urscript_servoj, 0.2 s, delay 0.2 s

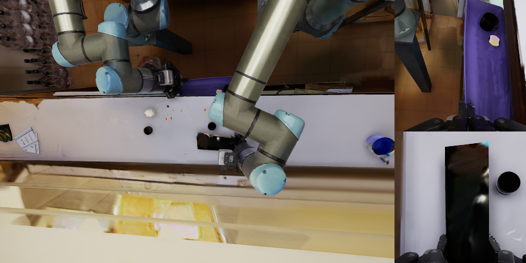R joints -116 -92 93 -101 -106 -110, -488 -146 355, -1 31 -95, 99 -11 -4, 48. L joints 275 -124 125 -97 -62 92, -257 37 299, -5 -49 -87, -99 -6 9, 3. Camera -248 -193 1177, -22 21 -95, -5 -98 -20
servoj([-2.0280, -1.6102, 1.6290, -1.7557, -1.8507, -1.9252]) # right
rq_move(115) # right
servoj([4.7951, -2.1586, 2.1737, -1.6914, -1.0758, 1.6071]) # left
rq_move(248) # left

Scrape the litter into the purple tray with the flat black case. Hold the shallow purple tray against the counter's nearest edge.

servoj([-2.0301, -1.6166, 1.6577, -1.7780, -1.8515, -1.9274]) # right
rq_move(232) # right
servoj([4.8032, -2.1558, 2.1717, -1.6990, -1.0778, 1.6144]) # left
rq_move(254) # left
